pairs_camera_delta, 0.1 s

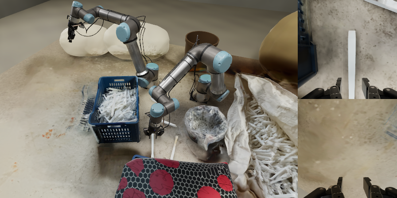R -707 -529 1433, -47 71 53, 47 70 -53, 42. L 28 266 1126, -6 68 73, 100 5 3, 41. Camera 1066, 0 -69 -72

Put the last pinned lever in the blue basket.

R: grip=-1 | L: position x=-1 y=+12 z=+11 grip=+1
